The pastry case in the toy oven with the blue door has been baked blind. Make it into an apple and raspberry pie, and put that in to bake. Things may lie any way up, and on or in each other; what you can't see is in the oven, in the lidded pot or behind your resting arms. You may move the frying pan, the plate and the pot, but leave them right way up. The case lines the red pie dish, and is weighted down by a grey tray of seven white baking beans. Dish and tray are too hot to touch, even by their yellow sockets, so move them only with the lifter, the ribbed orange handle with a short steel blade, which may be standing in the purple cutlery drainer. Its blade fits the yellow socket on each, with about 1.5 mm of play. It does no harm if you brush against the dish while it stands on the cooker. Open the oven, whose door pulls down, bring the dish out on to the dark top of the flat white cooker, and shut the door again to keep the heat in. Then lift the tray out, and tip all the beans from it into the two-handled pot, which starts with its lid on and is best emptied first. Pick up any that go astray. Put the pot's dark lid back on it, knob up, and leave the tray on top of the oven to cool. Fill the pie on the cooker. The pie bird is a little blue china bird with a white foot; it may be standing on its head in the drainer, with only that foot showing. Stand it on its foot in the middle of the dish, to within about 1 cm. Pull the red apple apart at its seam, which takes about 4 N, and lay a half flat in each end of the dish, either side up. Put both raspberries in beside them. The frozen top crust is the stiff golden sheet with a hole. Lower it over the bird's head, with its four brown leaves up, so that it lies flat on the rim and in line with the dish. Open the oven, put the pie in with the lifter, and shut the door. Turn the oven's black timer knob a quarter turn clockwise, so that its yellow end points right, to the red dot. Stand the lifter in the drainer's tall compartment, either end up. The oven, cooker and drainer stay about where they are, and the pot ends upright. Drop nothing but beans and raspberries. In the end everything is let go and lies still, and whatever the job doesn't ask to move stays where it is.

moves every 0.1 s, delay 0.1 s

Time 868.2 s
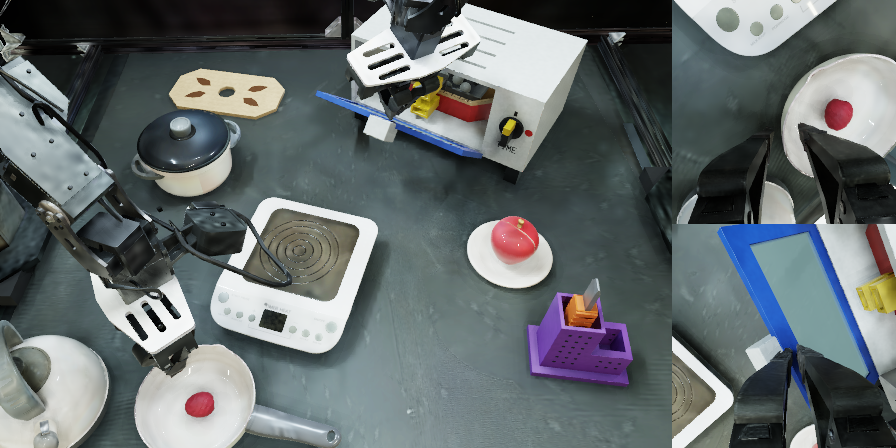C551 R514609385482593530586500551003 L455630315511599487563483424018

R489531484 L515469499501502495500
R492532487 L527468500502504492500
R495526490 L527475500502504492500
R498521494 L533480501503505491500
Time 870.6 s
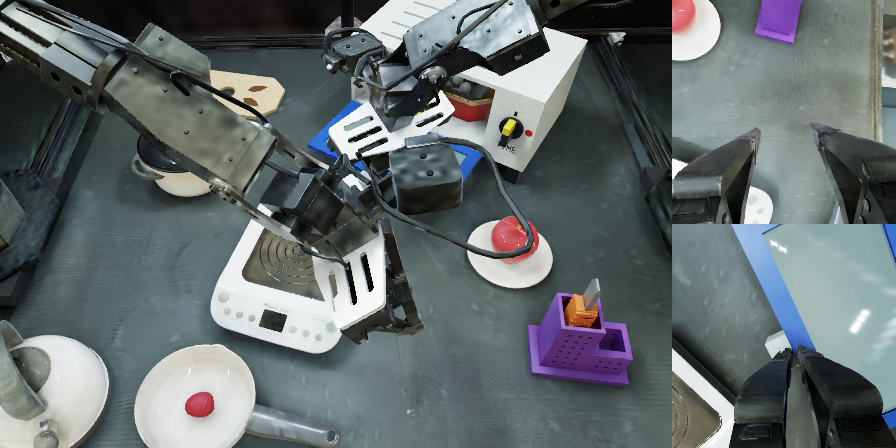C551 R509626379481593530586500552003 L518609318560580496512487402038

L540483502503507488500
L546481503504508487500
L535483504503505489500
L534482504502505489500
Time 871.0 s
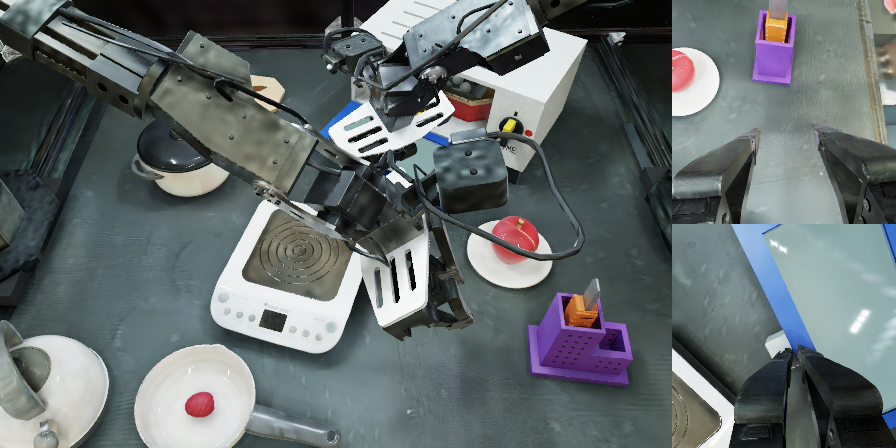C551 R509626379481593530586500552003 L530607319568573495502491400038

L535482502502506489500
L535482502502506490500
L530483503502504491500
L526483503501503492500
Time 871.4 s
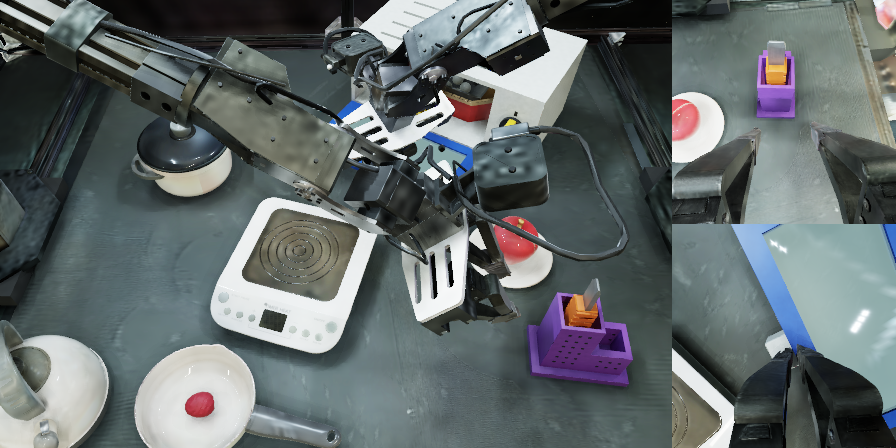C551 R509626379481593530586500552003 L540605320574567492494496400038

L518484502500502493500
L515484502500502494500
L515484502500501494500
L515484502500501494500
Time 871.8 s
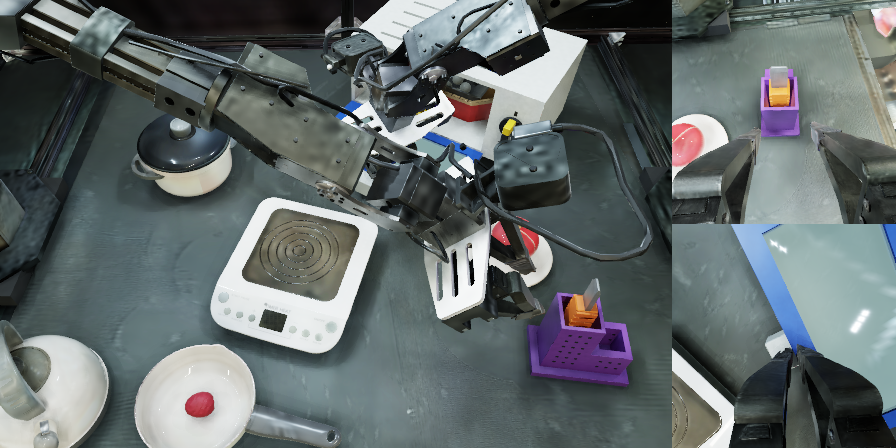C551 R509626379481593530586500552003 L545605320577564491490498400038

L514484502500501494500
L514483503500502494500
L513483502500502495500
L512484502499501495500
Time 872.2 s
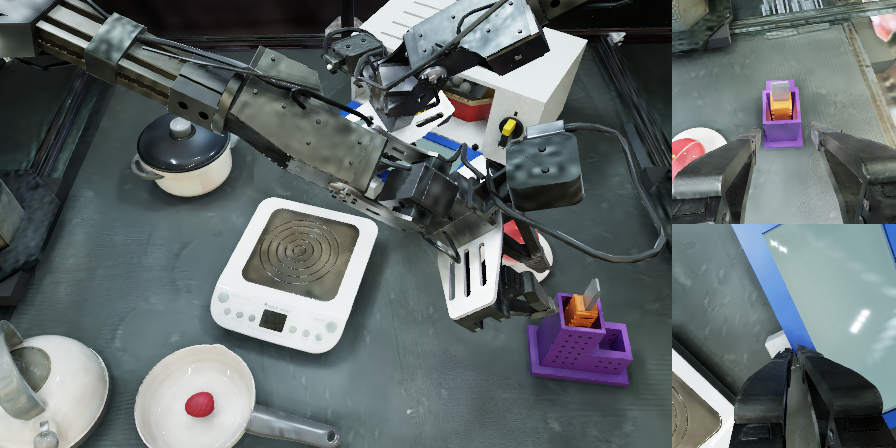C551 R509626379481593530586500552003 L548604320578562490488500401038

L510485502499500496500
L507485502499500496500
L506484502499500496500
L505485502499500496500
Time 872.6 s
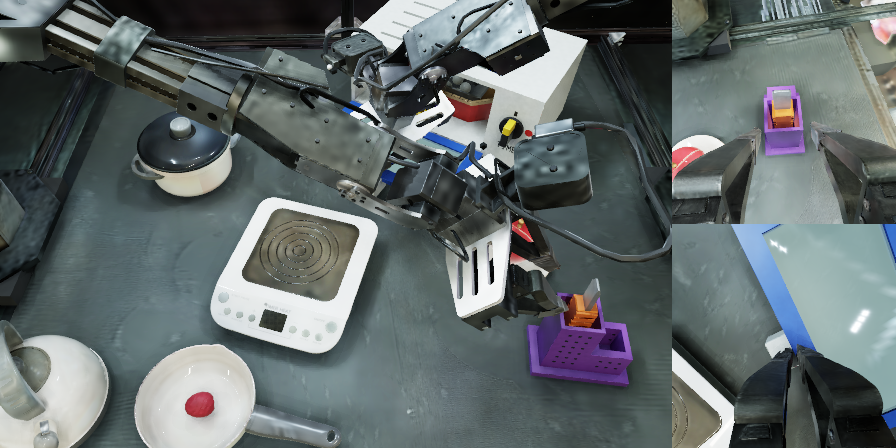C551 R509626379481593530586500552003 L550604320579561490487500401038

L505486503499499497500
L505485503499499497500
L504487502499499497500
L502489500
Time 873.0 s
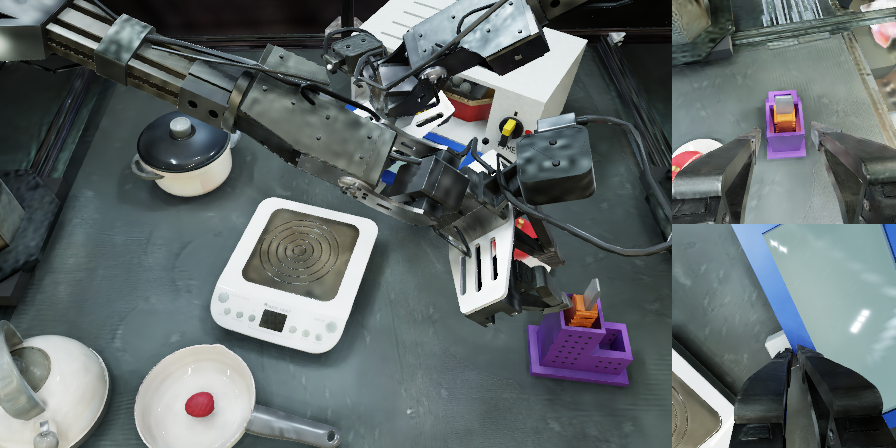C551 R509626379481593530586500552003 L550603320580560490487500401038

L501491500
L501492500
L500493499
L500494500
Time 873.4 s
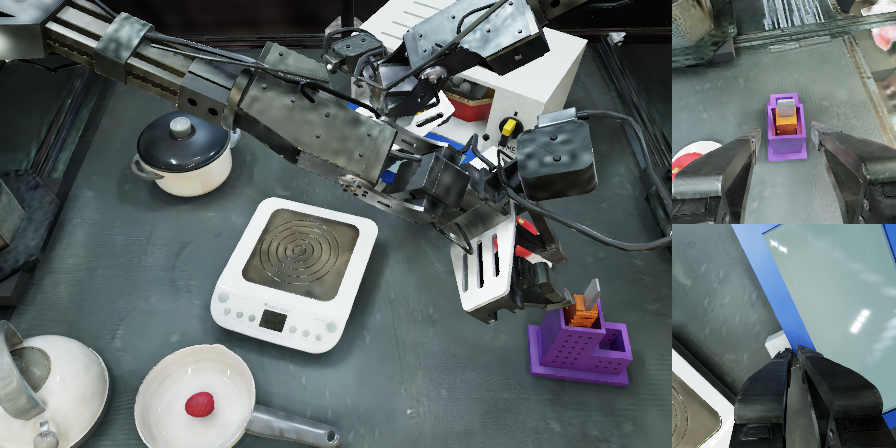C551 R509626379481593530586500552003 L551601320580559490487500401038

L500498500
hold
hold
hold
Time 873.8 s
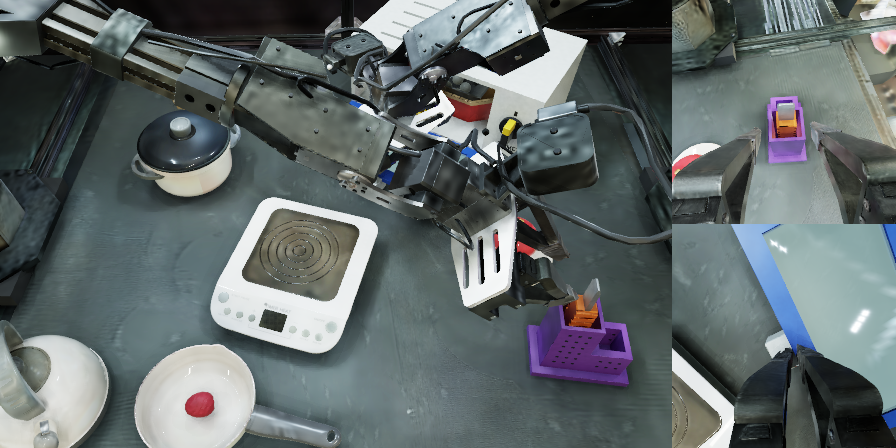C551 R509626379481593530586501552003 L551600320581558490487500401038

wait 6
R500488500 L507504499
R501477500 L513507498
R498466501 L517515498501499501500
R495459500 L517523499502499502500
R494468501 L516521499
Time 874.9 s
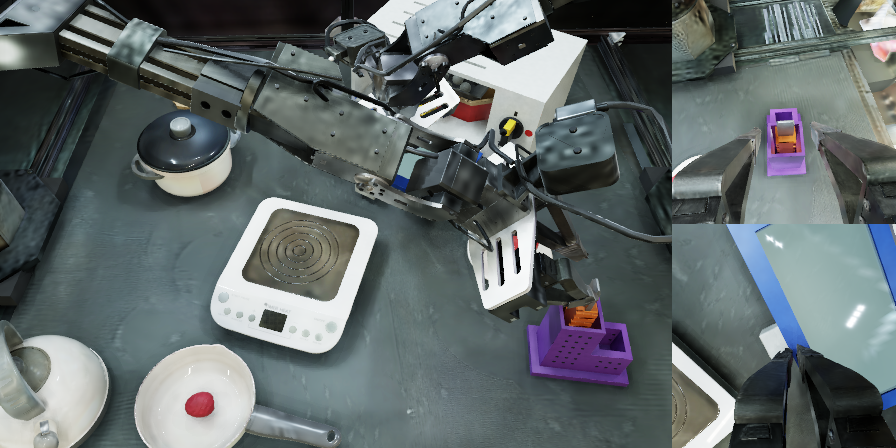C551 R511622379484594530586498551003 L555600320582556490488500401038

R494479500 L514520499
R494486501 L508517500
R494488500 L503514502
R494487501 L501511500
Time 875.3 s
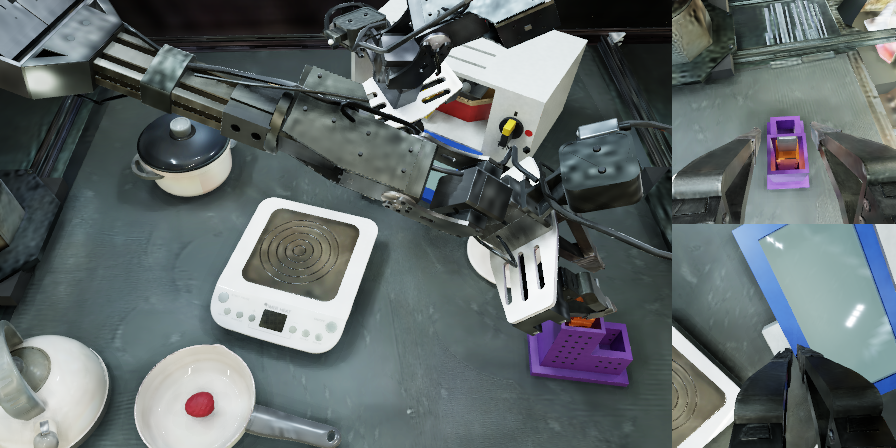C551 R511618379484594530586498551003 L559603319582556491489500401038

R494487501 L500510502
R495490500 L500510501
R498495500 L500509501
R498498500 L500509502501500502469
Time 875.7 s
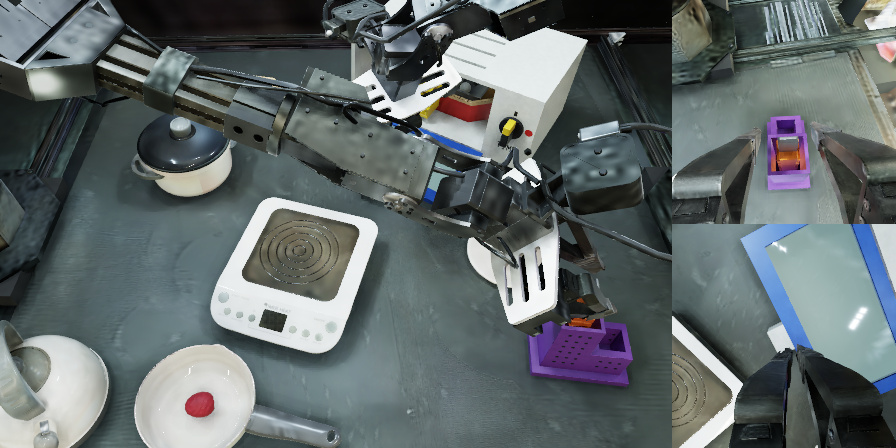C551 R510615379482594530586500551003 L560604319582557491489500401038

L500505500500500501469
L500503500500500501481
L500501500500500500492
L500501500500500500492
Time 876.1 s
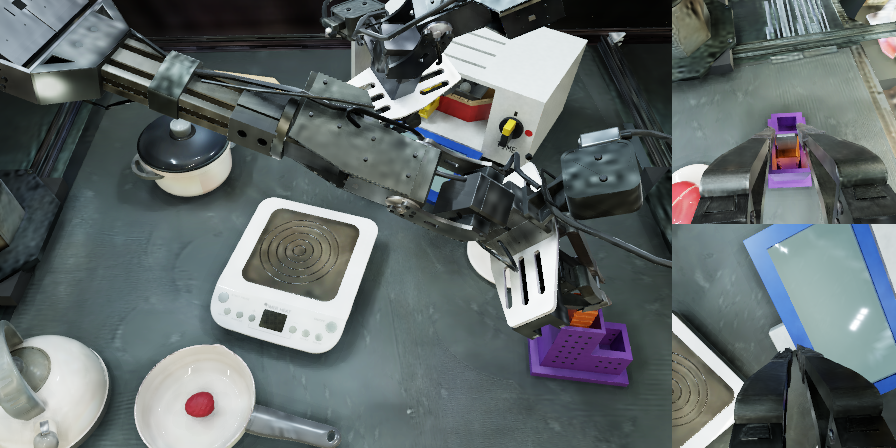C551 R509615379481594530586500551003 L560605319581558491489501401016

L500501500500500500492
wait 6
L499491500
L499479500
L499467500
L501452500
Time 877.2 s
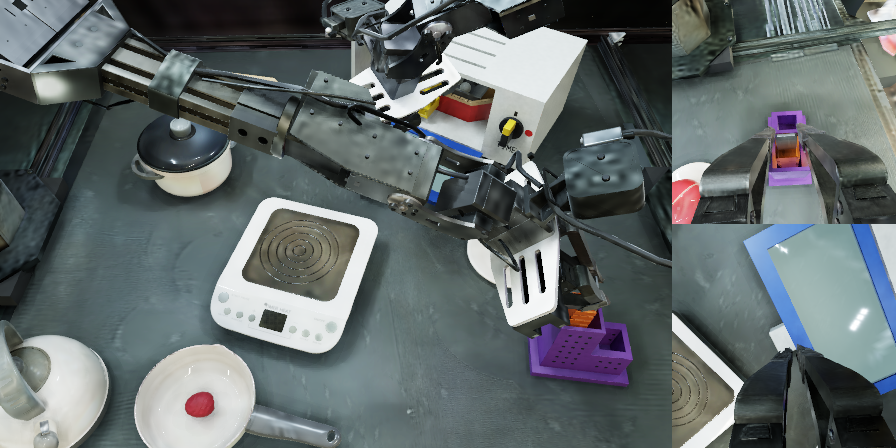C551 R509615379481594530586500551003 L559605320580560491489501401016

L502439499499500497490
L501434497499501496490
L493437500497498498490
L484439502495494500490
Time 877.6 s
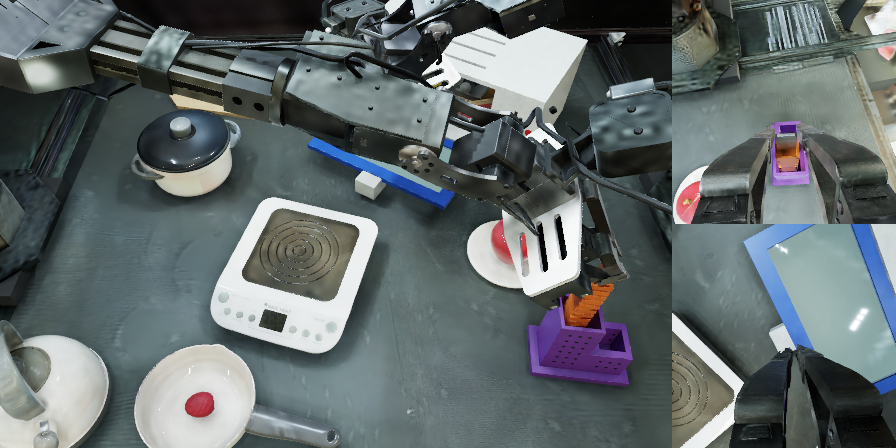C551 R509615379481594530586500551003 L559593320579561492489501401016

L487452501496495499490
L479459501495493500490
L471462500493490502490
L469465500494490502490
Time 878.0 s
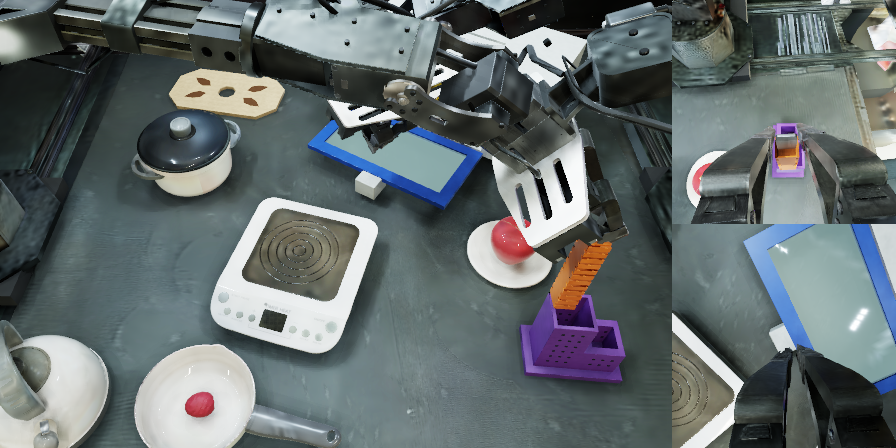C551 R509615379481594530586500551003 L554582322577563496498495400016

L466468502494489503490
L462472504493488505490
L467474504494489504490
L466475506494489504490
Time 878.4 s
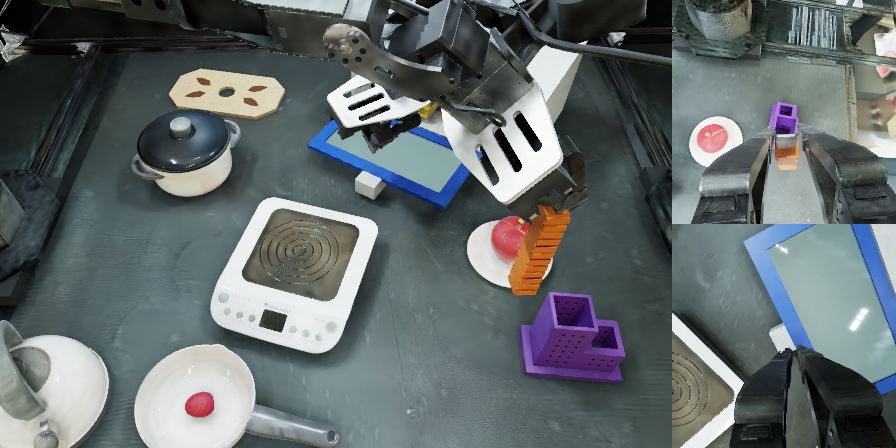C551 R509615379481594530586500551003 L544575324574568502514487402016

L463478508493487506490
L468480506494490505490
L467481508494489505490
L463483509493487506490
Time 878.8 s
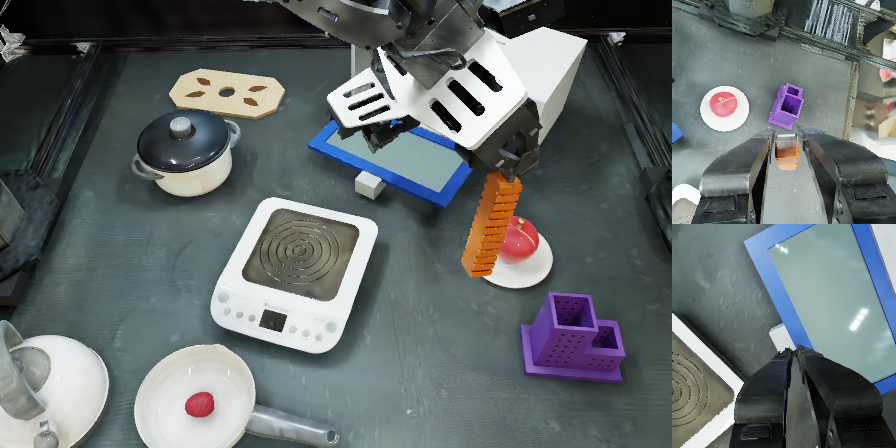C551 R509615379481594530586500551003 L534569327568573506530480407016

L469484506494490505490
L468485509494489505490
L464489511492487506490
L470490509494490505490
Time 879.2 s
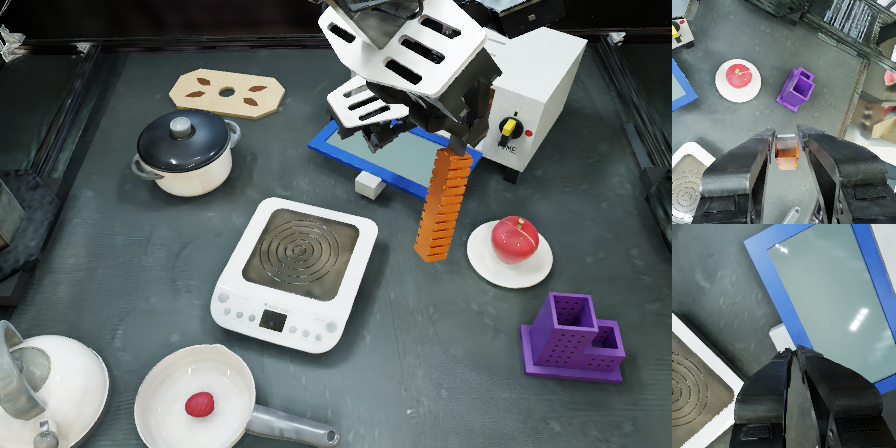C551 R509615379481594530586500551003 L523566331562578510545475414016

L470491512494489506490
L466494516493486507490
L473495514494489506490
R503501492505502501500 L472496517494488506490
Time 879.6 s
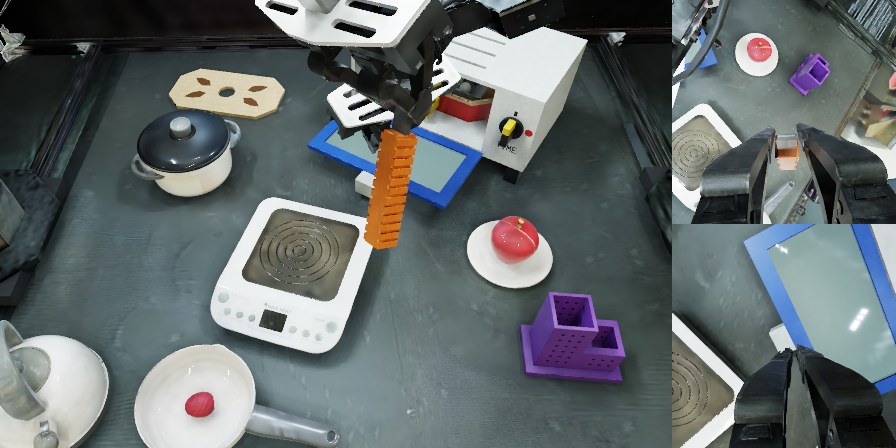C551 R509615379481594530586500551003 L513563335554583511559472424016

R506503485510503504500 L468500520492485507490
R506503484509501503500 L474499516494489506490
R505492481512500504500 L473500518494488506490
R506483479515503506500 L469504521493486508490
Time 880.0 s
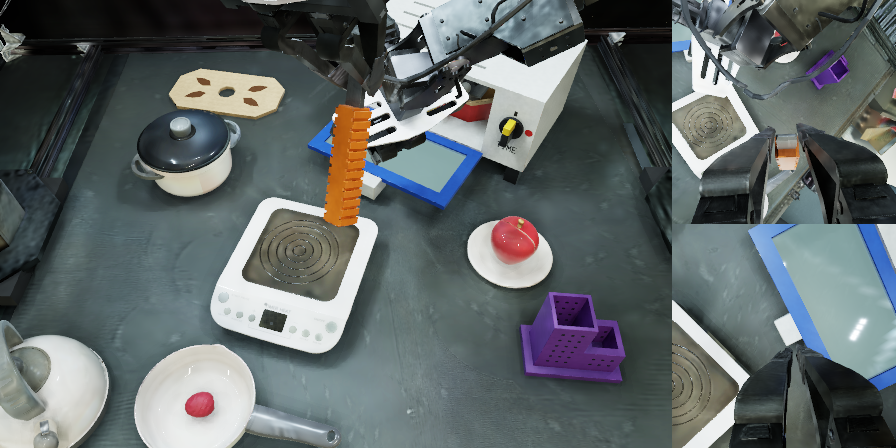C551 R510615374479590539587499549003 L504563340547588512571470437016

R505485484512502504500 L475503516494489506490
R502480482512501504538 L477504518494490506490
R501473486513504504538 L476507517494489507490
R499470486513504505525 L477507518494488507490
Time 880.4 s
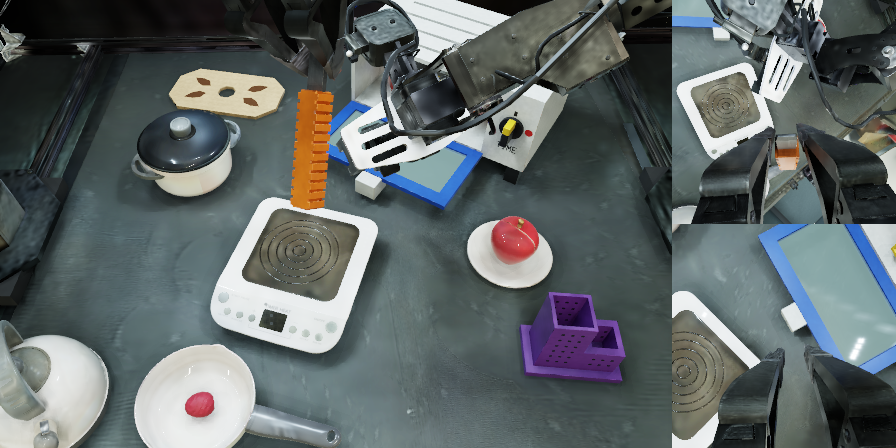C551 R511609368475582552589498546024 L496563346539591510581471450016

R494465483513502506507 L477510520494488507490
R492462486514503506500 L477511520493488507490
R491462487514504506500 L478510520493488507490
R489462487515504506500 L478512522493487508490
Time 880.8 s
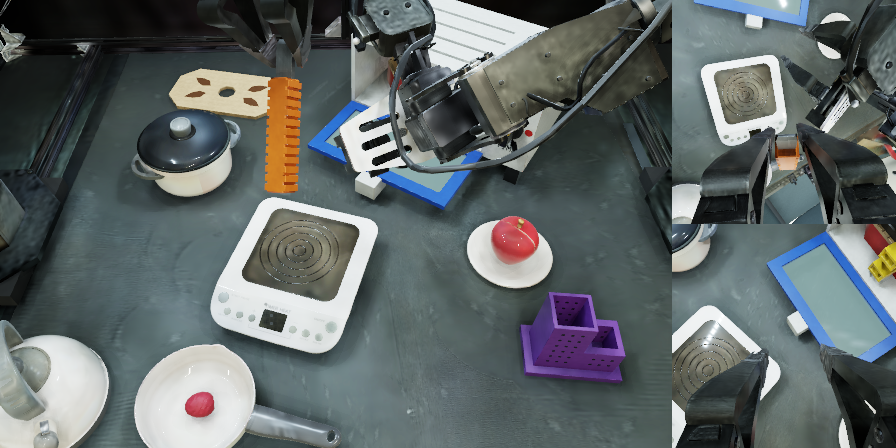C551 R509597362472571565591497542040 L489566353532595508590473465016

R487465488516504506500 L477514523493487508490
R488471490514504505500 L480514521494488507490
R483473490515504506500 L480517523492487508490
R478472492518505507500 L479520526491485509490
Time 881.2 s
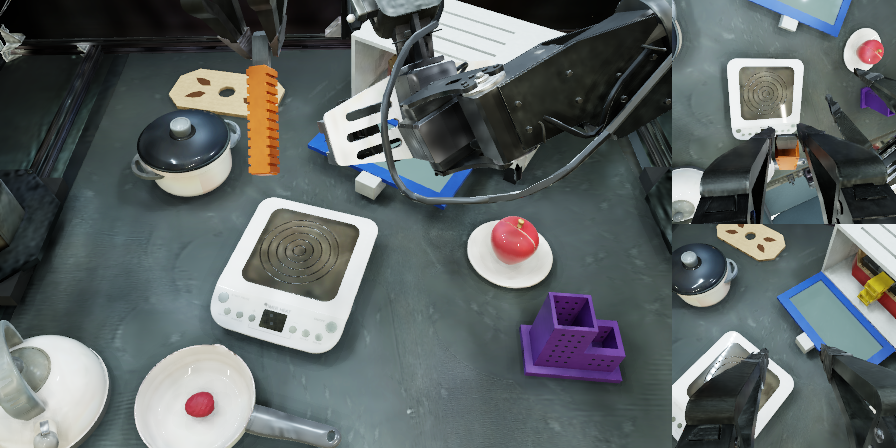C551 R505584358470557577593498538040 L483569361524597504596477481016

R483481494514503505500 L484516521493488507490
R480487496514503506500 L487517522493487508490
R475490498516504507500 L488519521492487509490
R479494500513504505500 L490517518493489508490
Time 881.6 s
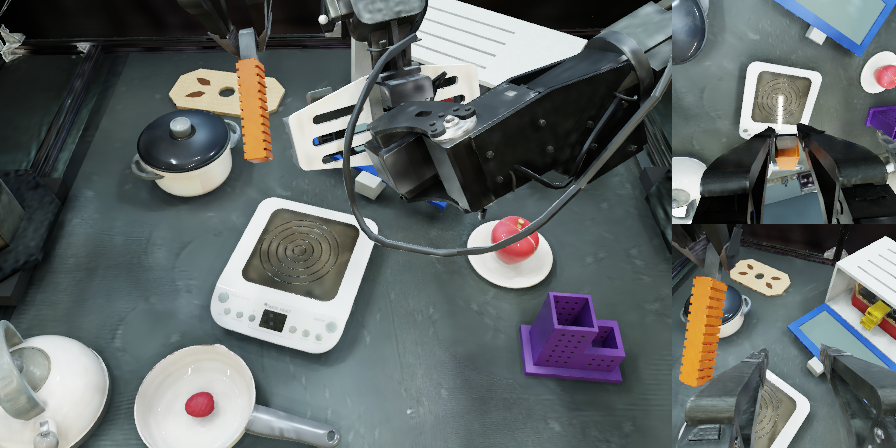C551 R499577356470541586594498533040 L478574369517599499599483499016

R480501501512503504500 L494518517493490508490
R480505502512503505500 L498516514493491507490
R480508503512503505500 L500515513494491507490
R483507503510503505500 L501512512495492505490
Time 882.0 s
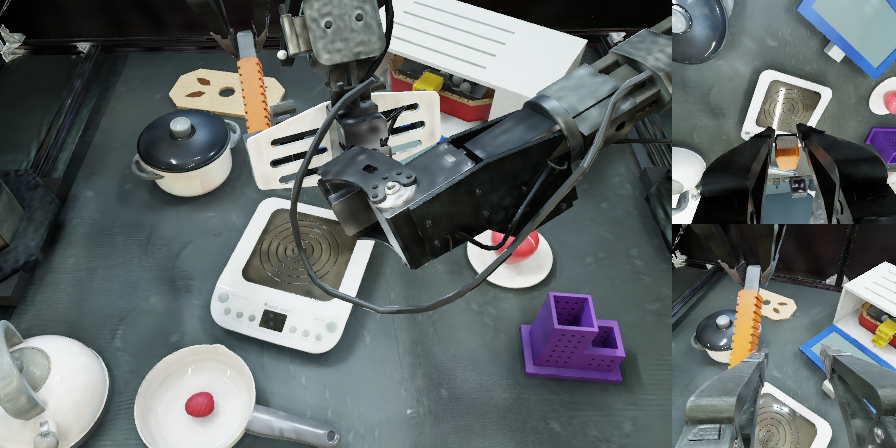C551 R491577356471527592595499530040 L476579376510599493599491512016

R489505504506502503500 L501507507497495504490
R492504505505502502500 L504505504497496503490
R493505506504502502500 L506502503497496503490
R493505507504502502500 L506502503497496503490
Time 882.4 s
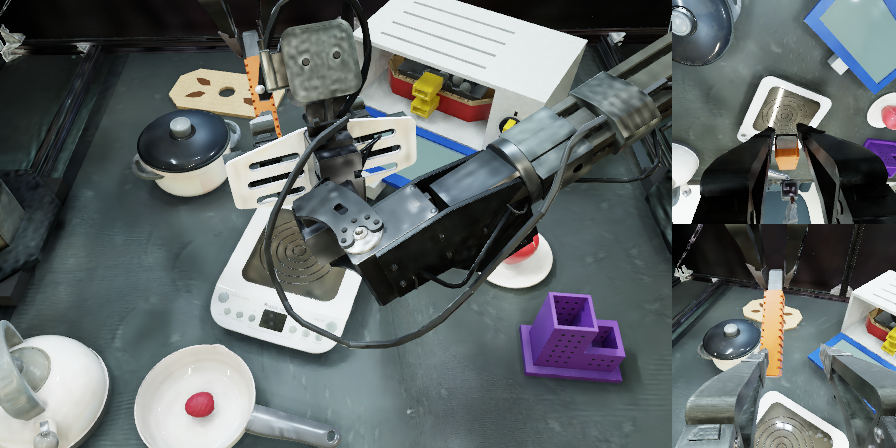C551 R488579356472520594596500529040 L477580379508599490598494519016

R493506507504502502500 L505502504497496504490
R494505507504502502500 L506502503497496503490
R494505507504502503500 L506502503497496503490
R495504507503502502500 L505502502498497502490
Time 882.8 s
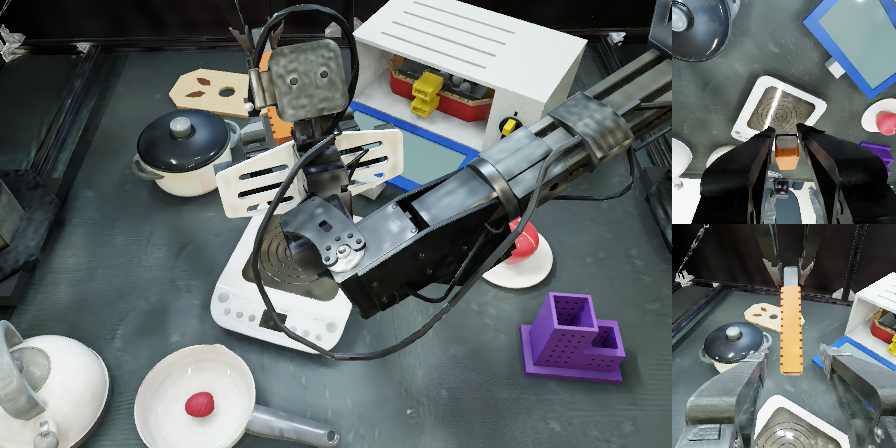C551 R485581356472516595596500528040 L479581380506599487597497524016

R497503506502502501500 L502502501498498502490
R499500505
R500500505 L499502499
R500500505 L499502499
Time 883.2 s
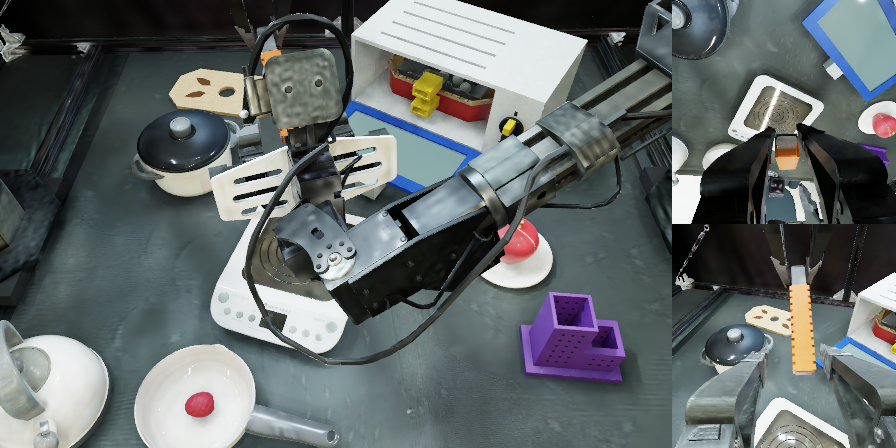C551 R484582356473515595596500528040 L480581381506599486597498526016

R500500505
R500500504 L500501498
R500500503
hold
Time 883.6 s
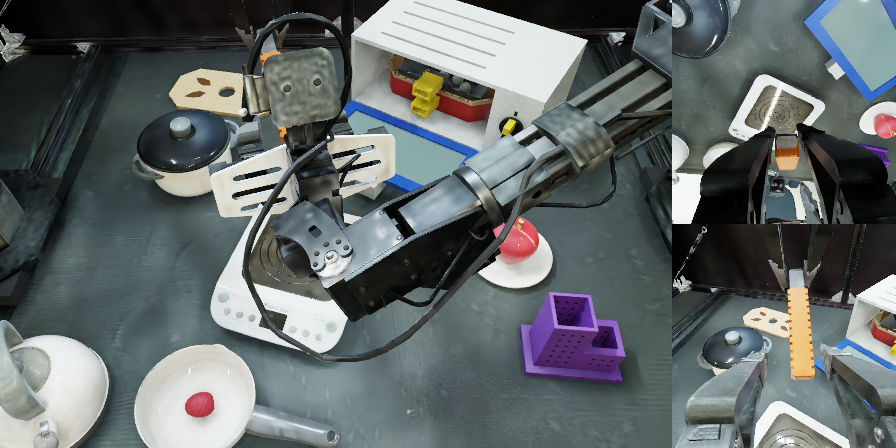C551 R484582358474514595596500527040 L480581381505599486596499526016

hold
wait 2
R500502509501500499500
R501504518502501498500
R502504518502501498500
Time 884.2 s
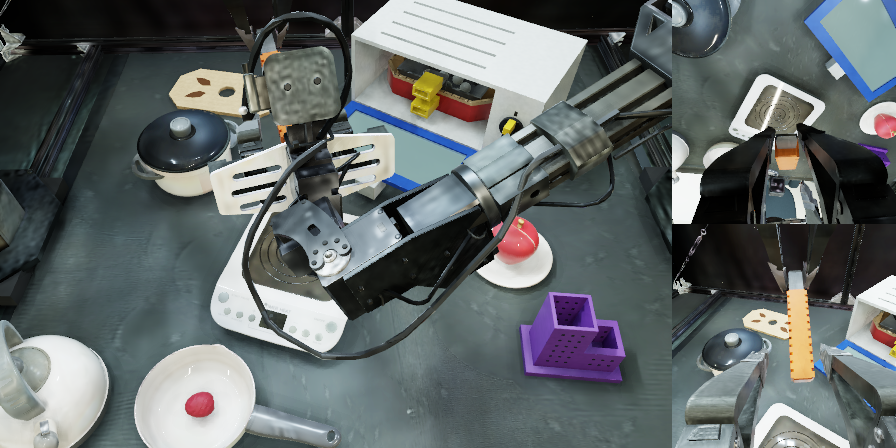C551 R484582359474513596597500526040 L480581380504599486596499526016

R502503518
R501502515501500499500
R501500514
R501499513501501499500
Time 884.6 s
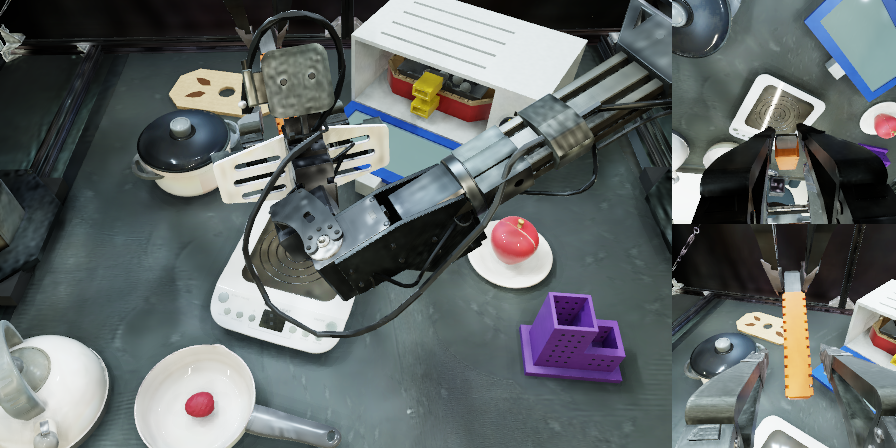C551 R484584364475512596597498525040 L480581380504599486596500527016

R500498512
R501497510
R500498510
R500499510
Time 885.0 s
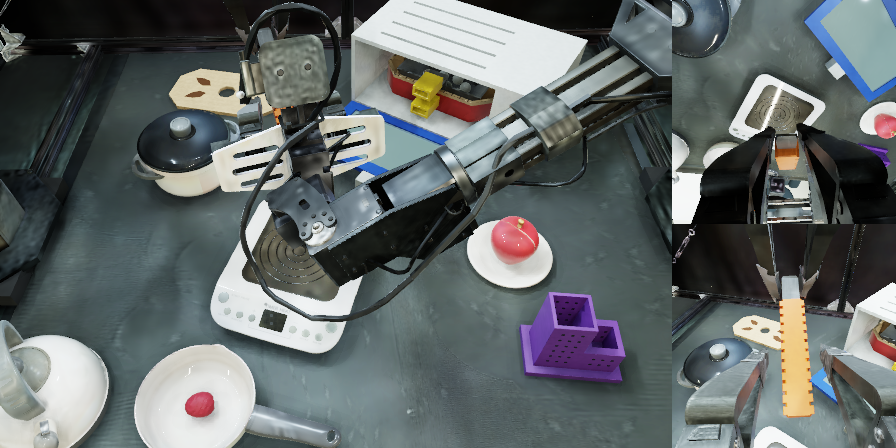C551 R484585368476511596597498524040 L480581380504599486596500527016

R500498508
R501498506
R501498502
R502498500
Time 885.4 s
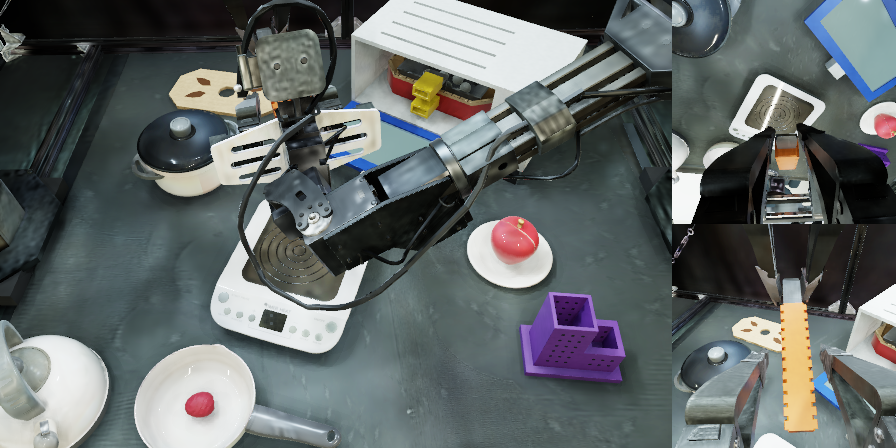C551 R483585370476511596597498525040 L480581380504599486596500527016

R502498501
R501497500
R501496500
R501496500499499500461
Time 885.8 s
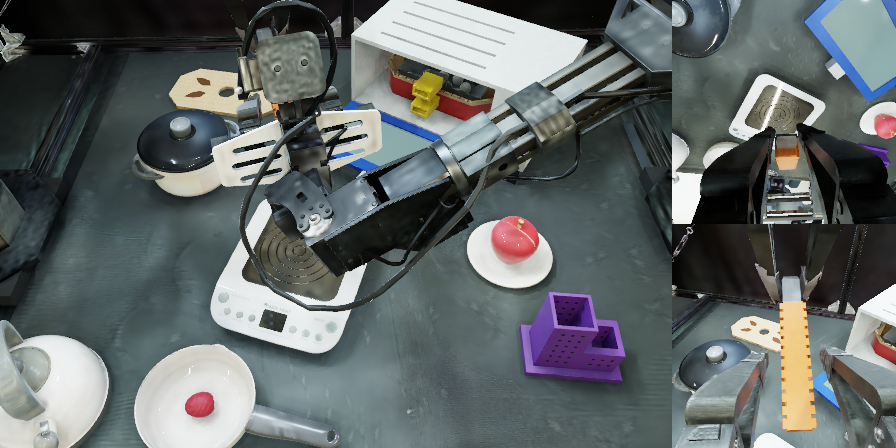C551 R483585370476511596597497525040 L480581380504599486596500527016

R501498500499499500461
R501499501500500500474
R500498501500501500480
R500500501500501500480
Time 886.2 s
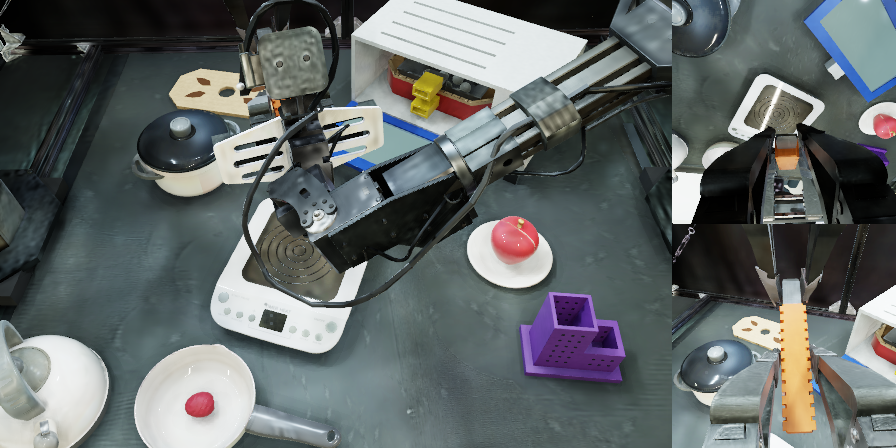C551 R483585370475512596597497525021 L480581380505599485596499527016

R500499501500500500480
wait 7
L500500500500501500522
L500500500500501500522
L500500500500500500517
R499500498
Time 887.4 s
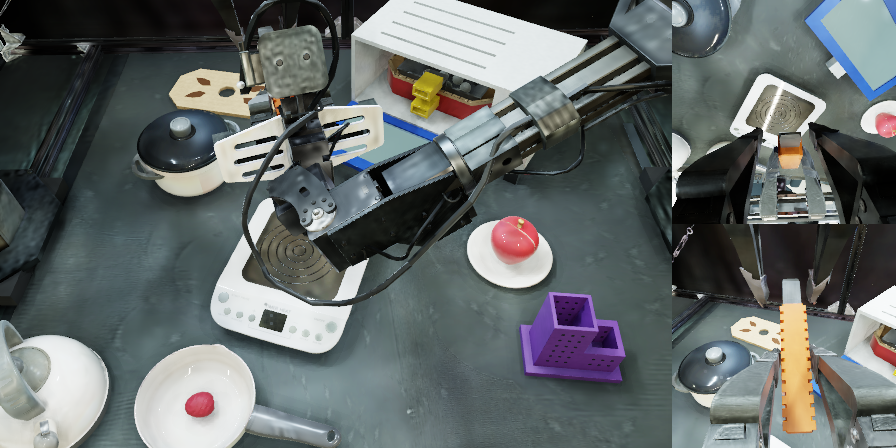C551 R483585371476512596597497525021 L480581380504599485597500526035

hold
hold
R499499498
R499500498
R500499498
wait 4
L500490502
L500479503
L495468505501499500500
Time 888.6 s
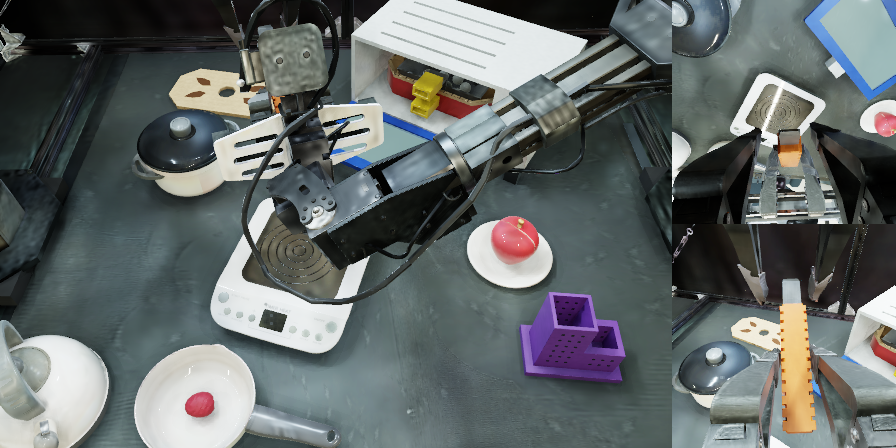C551 R483584371476512596597497525021 L480579380504599485597499526037

L491463507
L491471508
L480486509503497500508
L469499510504495501508
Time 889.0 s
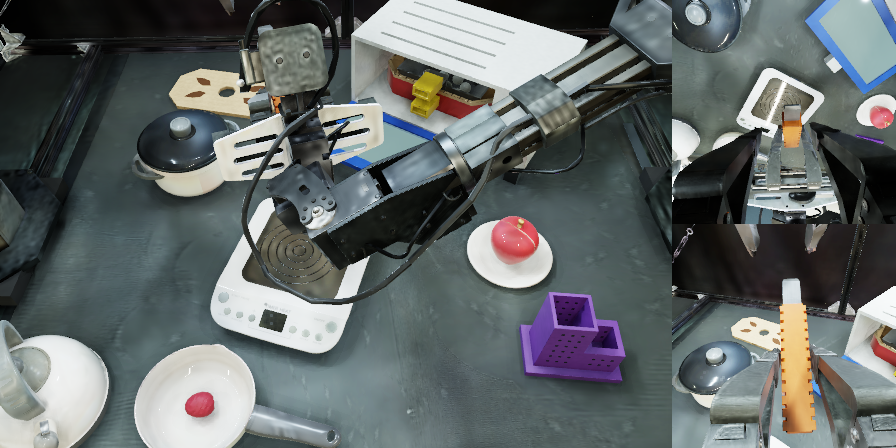C551 R483584371475512596597497525021 L477570382503599486596500526038

L462506511505494501505
R504504502498503501490 L464517511504494501500
R507510503496506501490 L467527510504495502500
R510513504495509501490 L470533508503496502500
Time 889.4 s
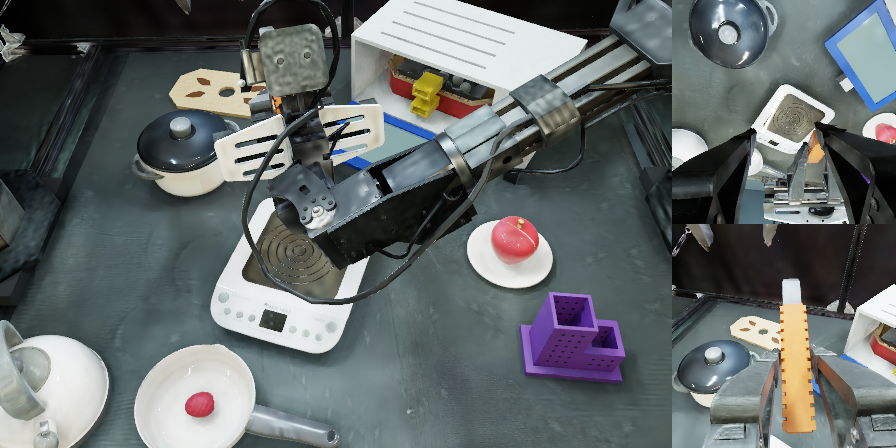C551 R484585371477513596597497524021 L466572385504600492595499532044

R506511503497507501490 L480524505502497501500
R507516505496508501490 L482526505502498501500
R509522507495510501490 L482532505502498501500
R512526509493512501490 L479539506502497502500
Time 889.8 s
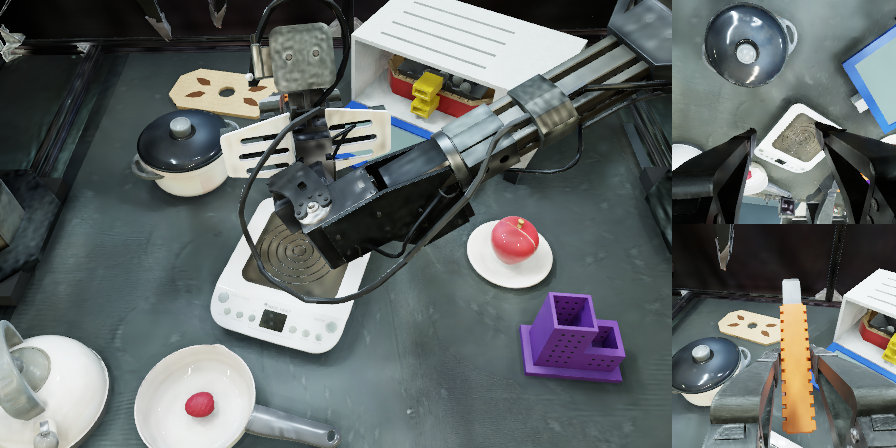C551 R487587371484518597599501516021 L459581387503600495593499536044

R509521509495510500490 L484528505
R509522510495510500490 L485529504
R510524509494512501490 L483534505501499501500
R513527510493513501490 L482541506502498501500
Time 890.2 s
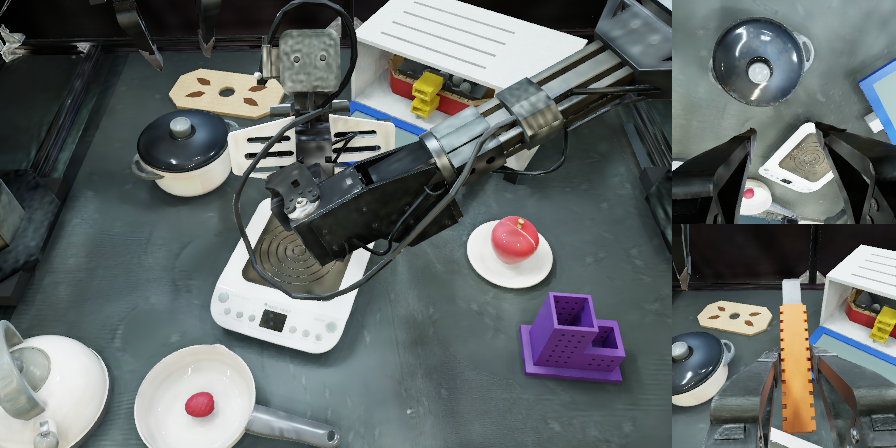C551 R491592373494524597600503505021 L454591388502600497592499538044

R516531512492516501490 L483538505502498502500
R519534513490518501490 L485534502
R521537513490520501490 L490521502
R522536514489520502490 L493512501
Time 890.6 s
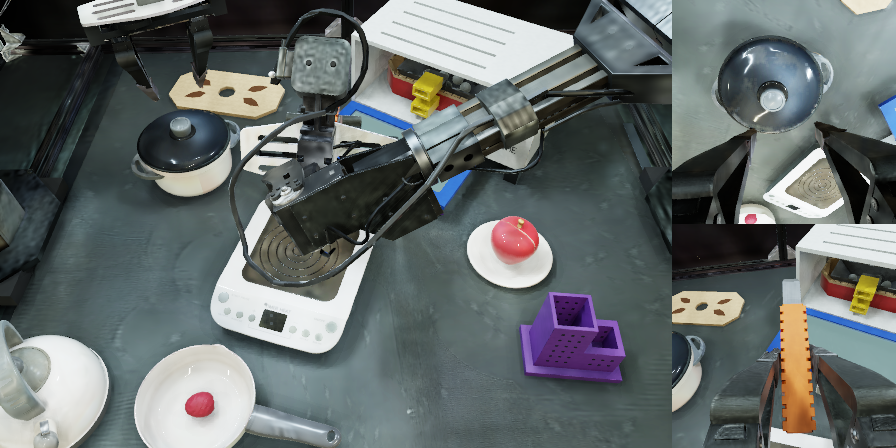C551 R497600376510535593599505487021 L450602390502600499592499540044

R522537513489520502490 L495506500
R522537512489520501490 L496505500
R522538512489520501490 L496505500
R522536511489519501490 L497504500
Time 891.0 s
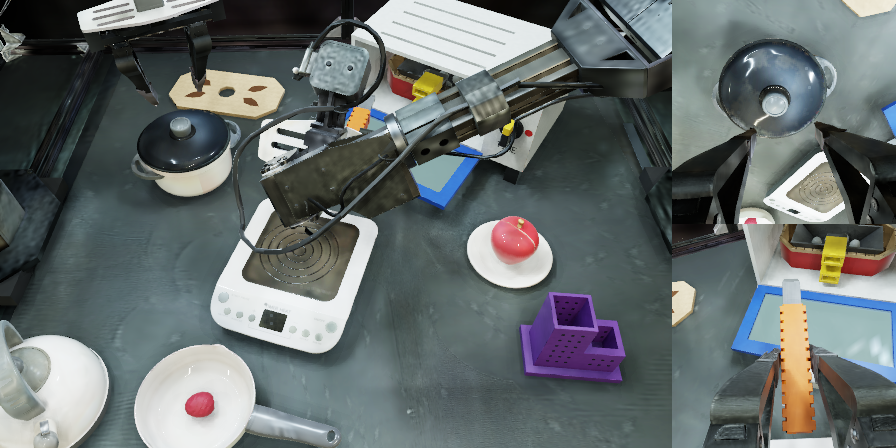C551 R504610379528547583593506465021 L449603390502600499592499540044

R515526508493513500490 L497504500
R515523510495510498490 L498503500
R516522512496509498490
R516521513496508499490
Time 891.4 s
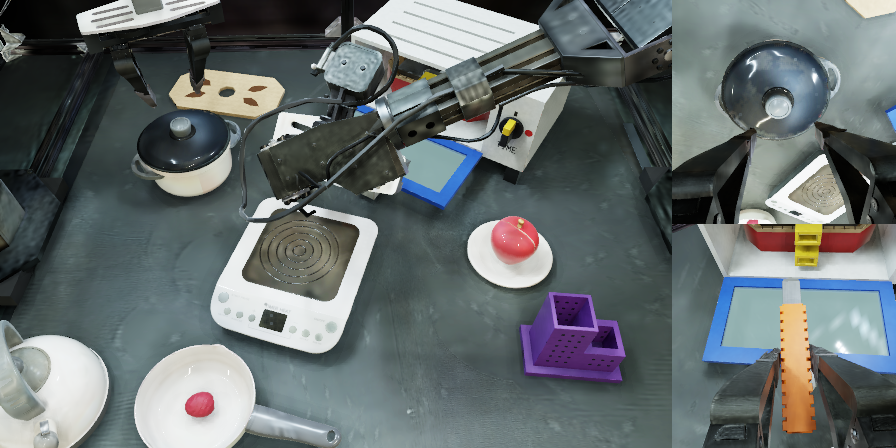C551 R508616382538555574587504452021 L449604390501600499592499540044

R515519513496507499490
R511513509497505499490
R508507508499504499490
R508504509
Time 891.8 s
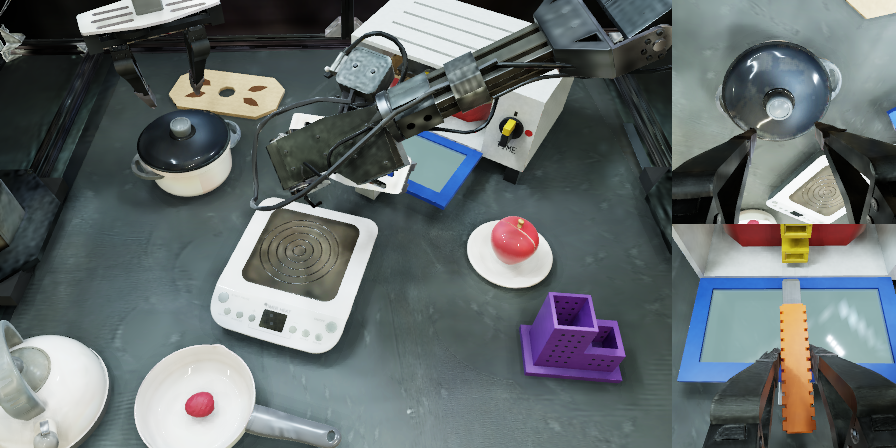C551 R512621385543558570584502446021 L448604390501600499592500540044

R508503510
R508502511
R507501511
R507501511
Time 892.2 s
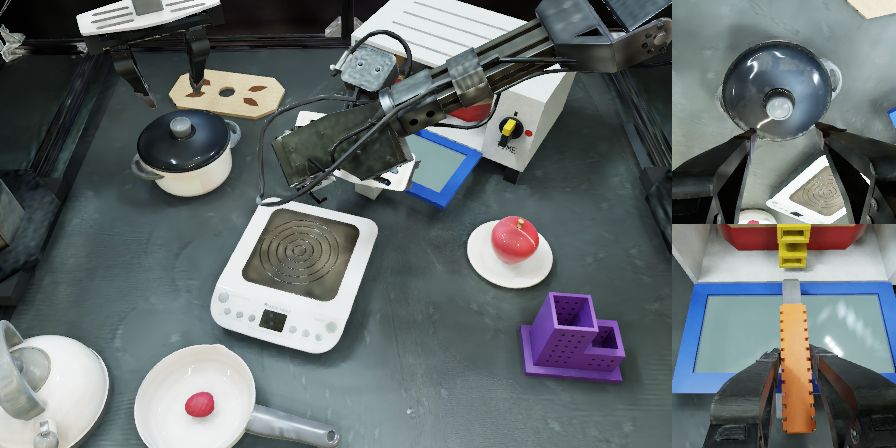C551 R514622387544557569584501446021 L448604390501600499592500540044

R505501508
R504501506
R503502504
R503501504
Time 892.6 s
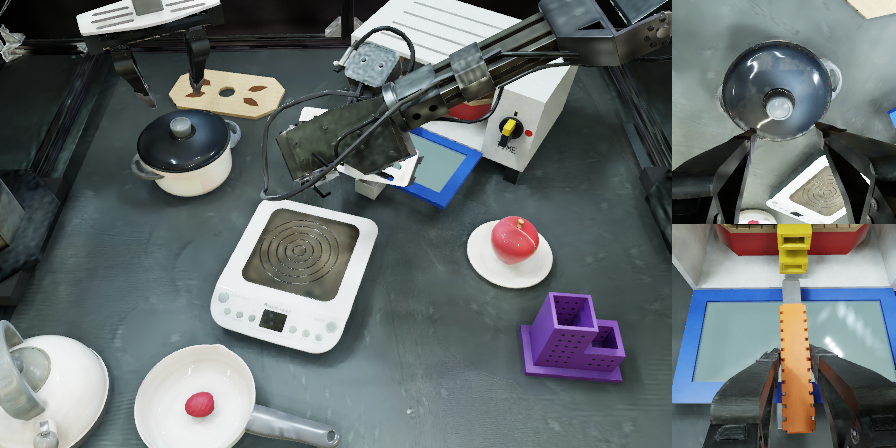C551 R515622388544558569584501446021 L448604390501600499592500540044

R502501504
R502501504
R502501504
R502501503
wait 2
